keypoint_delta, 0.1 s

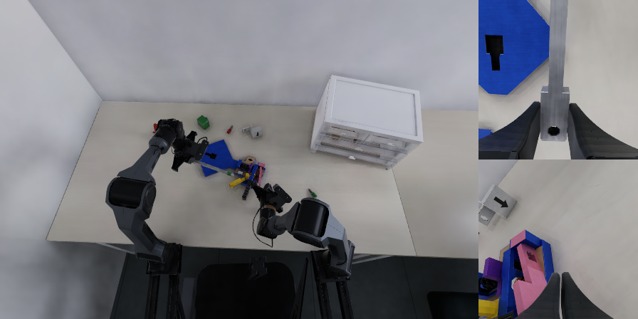R 107 940 361, 9 50 86, 66 62 -43, 0. L -201 855 445, 8 100 4, -37 7 -93, 20. Camera 992, -1 89 46, 100 1 0

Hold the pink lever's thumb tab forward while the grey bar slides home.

R500500500500500500500500500 L494505535501499511493501491
